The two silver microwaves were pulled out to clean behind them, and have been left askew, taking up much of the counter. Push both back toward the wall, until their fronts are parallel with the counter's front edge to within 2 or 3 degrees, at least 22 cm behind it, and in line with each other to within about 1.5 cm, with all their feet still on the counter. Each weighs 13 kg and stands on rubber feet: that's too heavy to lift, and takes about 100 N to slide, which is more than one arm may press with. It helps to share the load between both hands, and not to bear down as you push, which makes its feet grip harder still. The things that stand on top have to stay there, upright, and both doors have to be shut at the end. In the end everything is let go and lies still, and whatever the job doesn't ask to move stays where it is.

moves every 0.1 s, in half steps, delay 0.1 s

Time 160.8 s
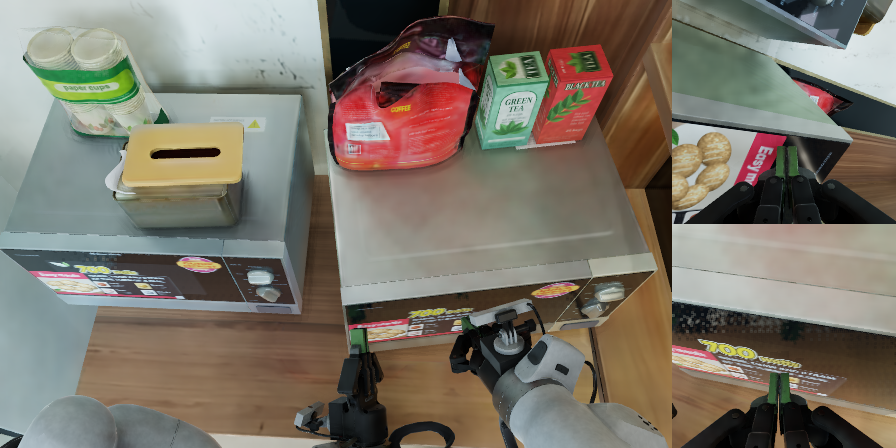C561 R544723330475563573595500532000e564628202 L501727329496460591460417461000e403693271

R508498519 L507500505497506500500
R509500521 L506500508
R509502521e528516513 L506500508
R507504518e530516512 L508502507
R507502515 L508502507
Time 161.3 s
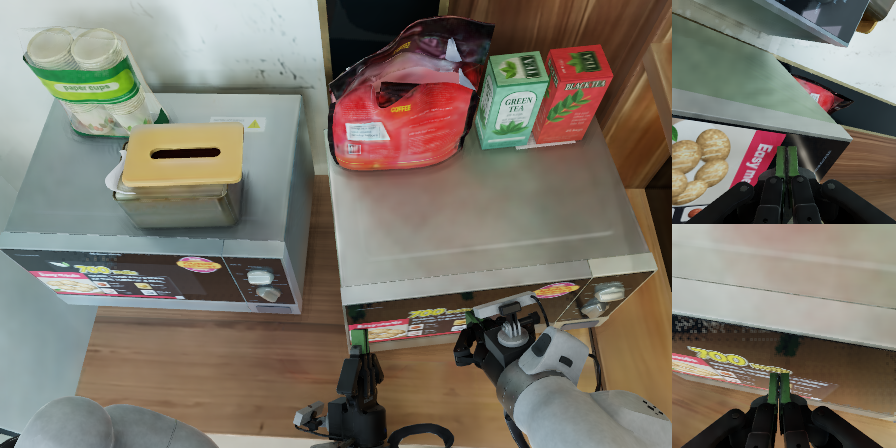C561 R546722333476564573595499532000e566629203 L502727329498460591459417462000e403692270

R508502514 L506502511
R507502515 L503502516
R507496531504500502500 L490502529500496500500
R505492545506500501500 L478504540502492499500
R504490556508502501500 L470504552504490499500
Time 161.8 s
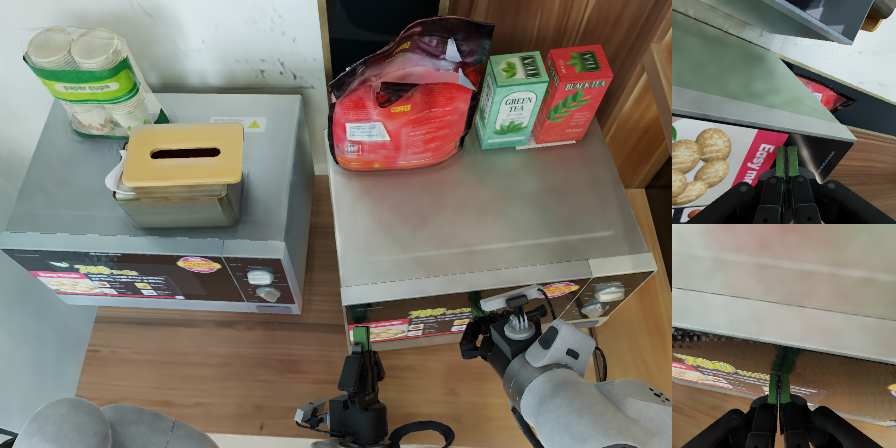C561 R548722335476563574595499532000e570631204 L502726330498460592459417463000e403691270

R505486573508504501500e522536531 L466506563504488499500e504496505
R505482583511506501500e525540534 L461506572504486499500e505496506
R510480592511506501500 L455506582507486499500
R508480596513508500500 L452504590507486499500
R506478603512508498500 L451504596507486499500
